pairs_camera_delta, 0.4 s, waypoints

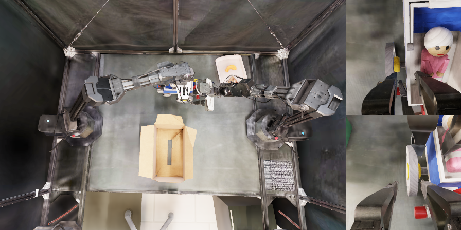R 96 -81 961, -77 16 62, -2 -97 22, 30. L 52 -115 936, 0 21 98, 0 -98 21, 25. Camera 987, -1 -21 -98

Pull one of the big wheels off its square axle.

R: position x=+2 y=-1 z=+4 rotation rx=+0.3 ry=+0.5 rz=+0.4 grip=-30 | L: position x=-1 y=+2 z=+6 rotation rx=-0.5 ry=-0.8 rz=+0.2 grip=-25
